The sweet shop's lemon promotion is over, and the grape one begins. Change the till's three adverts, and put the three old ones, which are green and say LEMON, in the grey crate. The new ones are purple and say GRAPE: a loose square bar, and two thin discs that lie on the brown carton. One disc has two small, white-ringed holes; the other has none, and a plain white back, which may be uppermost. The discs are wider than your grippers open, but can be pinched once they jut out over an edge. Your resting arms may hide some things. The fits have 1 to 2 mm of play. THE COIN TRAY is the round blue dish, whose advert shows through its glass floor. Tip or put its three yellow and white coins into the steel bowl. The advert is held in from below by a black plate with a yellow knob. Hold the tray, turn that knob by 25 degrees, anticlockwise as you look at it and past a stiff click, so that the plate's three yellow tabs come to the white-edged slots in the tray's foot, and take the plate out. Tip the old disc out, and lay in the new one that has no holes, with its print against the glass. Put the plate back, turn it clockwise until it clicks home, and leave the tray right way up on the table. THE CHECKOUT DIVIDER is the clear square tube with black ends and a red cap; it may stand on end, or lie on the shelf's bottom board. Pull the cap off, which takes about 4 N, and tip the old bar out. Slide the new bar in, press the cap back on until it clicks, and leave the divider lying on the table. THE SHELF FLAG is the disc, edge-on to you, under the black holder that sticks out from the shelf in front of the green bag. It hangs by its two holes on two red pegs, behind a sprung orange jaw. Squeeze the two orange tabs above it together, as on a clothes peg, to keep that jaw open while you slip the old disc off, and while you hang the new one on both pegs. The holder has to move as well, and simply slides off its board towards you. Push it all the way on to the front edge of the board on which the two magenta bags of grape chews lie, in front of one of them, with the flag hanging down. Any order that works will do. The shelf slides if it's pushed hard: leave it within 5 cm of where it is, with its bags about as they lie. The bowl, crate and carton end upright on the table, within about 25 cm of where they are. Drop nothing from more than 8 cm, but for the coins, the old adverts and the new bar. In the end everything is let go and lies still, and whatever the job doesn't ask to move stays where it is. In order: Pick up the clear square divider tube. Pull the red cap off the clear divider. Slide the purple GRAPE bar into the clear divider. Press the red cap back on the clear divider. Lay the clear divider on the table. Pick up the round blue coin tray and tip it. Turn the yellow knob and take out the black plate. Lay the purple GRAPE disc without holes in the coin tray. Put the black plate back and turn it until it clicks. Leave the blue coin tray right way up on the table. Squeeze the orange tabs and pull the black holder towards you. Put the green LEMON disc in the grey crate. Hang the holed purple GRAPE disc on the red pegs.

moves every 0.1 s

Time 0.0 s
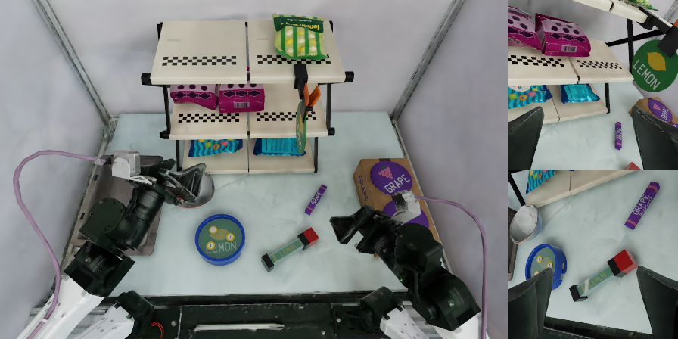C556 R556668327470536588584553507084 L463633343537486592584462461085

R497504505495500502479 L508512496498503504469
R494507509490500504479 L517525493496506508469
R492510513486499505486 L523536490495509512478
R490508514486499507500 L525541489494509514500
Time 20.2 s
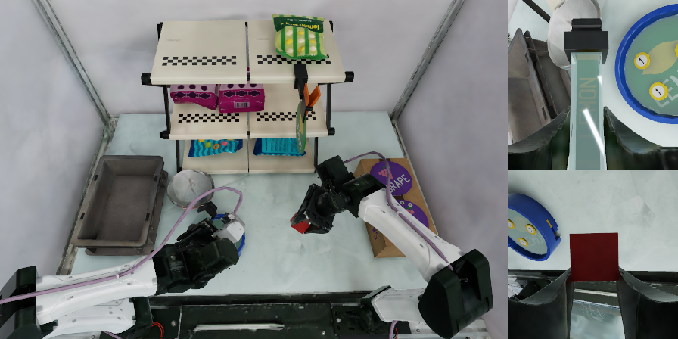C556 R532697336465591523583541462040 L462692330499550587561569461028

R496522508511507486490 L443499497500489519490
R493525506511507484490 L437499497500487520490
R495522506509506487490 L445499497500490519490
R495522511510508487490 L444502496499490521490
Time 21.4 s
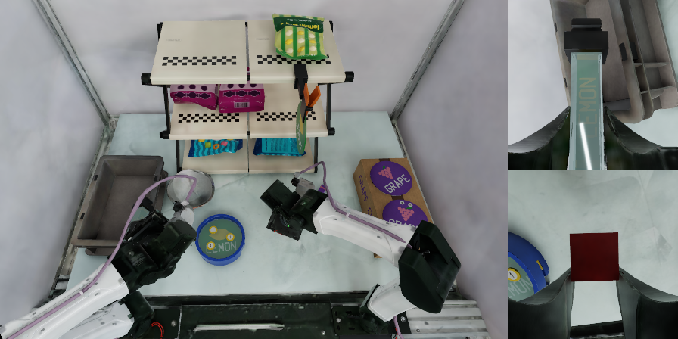C556 R520709340497589545593519468040 L423687330457543580551584482028

R488513535514508486490 L453502495494493523490
R483514540515508484490 L445503495494490524490
R488515532513507486490 L457504495493493521490
R487517532513506484490 L461502497492495520490
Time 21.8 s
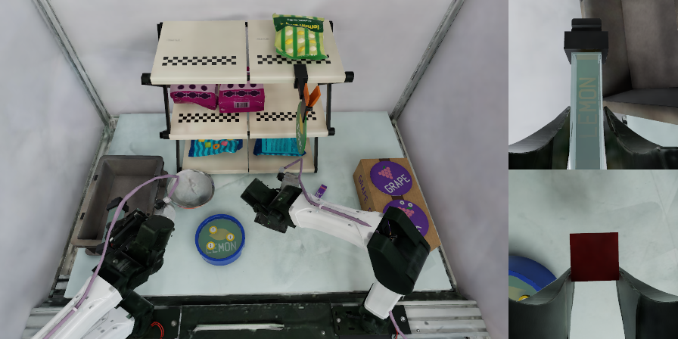C556 R513712348507585553594512467040 L409685328443536574541590488028

R486517534514505482490 L463502499490496519490
R483517537515505481490 L461503499489495518490
R489528530513505481490 L473500500482499516490
R498535522511505482490 L490497505474506512490
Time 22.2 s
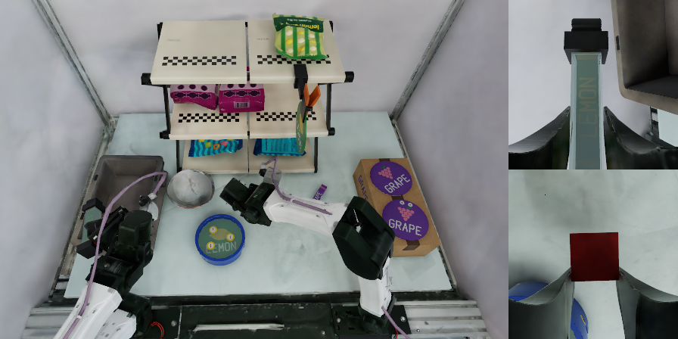C556 R505716356516578560594505467040 L397682327430532565530594486028

R506533515508505486490 L501495508469509509490
R507530511508504490490 L503491509466509507490
R506519509508503493490 L501493505465507507490
R505513509508503495490 L500498501462507507490
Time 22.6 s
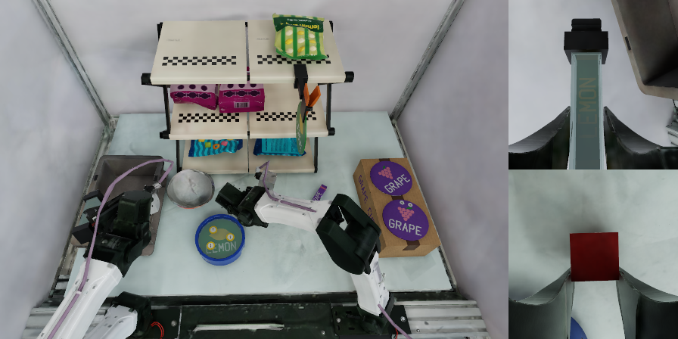C556 R504721358521576562594501467040 L398675332432543560525590464028

R507513506506503494522 L499500499461507507490
R509514504505503493522 L499500499461506507490
R509514503505503493521 L499499499461506507490
R509514503505503493500 L499500498461506507490
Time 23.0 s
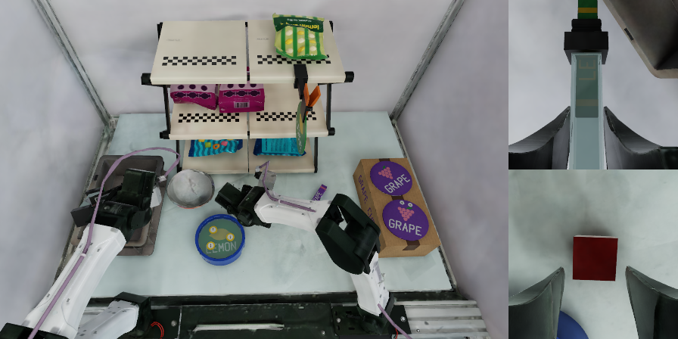C556 R504722359521575563594502466061 L398672338432556548519576438028

R505501494504502493500 L499500497463506506490
R502486485503502494500 L498500494465505506490
R499475481502501496500 L498502492468504505490
R500466481500498495483 L498502493467504505490
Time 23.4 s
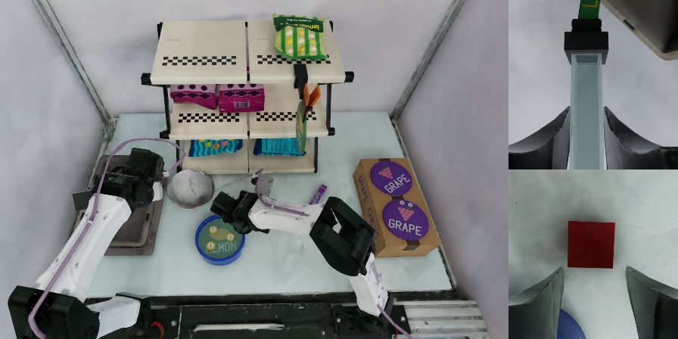C556 R503722355525573564594497466058 L399669342431563536515561422028

R501460485499495495483 L498501495465504506490
R506462490497489492487 L498502492470504505490
R510465493496483489500 L497504487477503504490
R512469496494479487500 L496506481482503502490
